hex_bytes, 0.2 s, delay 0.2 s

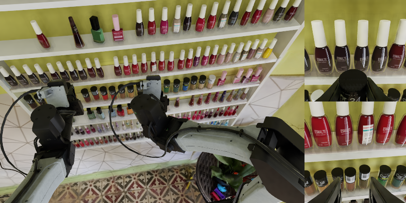R -9 528 423, -5 22 97, 100 -1 6, 33. L -275 494 394, -15 7 99, 99 -1 15, 26. Camera 677, 0 82 57, 100 0 0

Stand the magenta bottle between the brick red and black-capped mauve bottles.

95076E7B983A83E808A907017DD81A800800800CB2
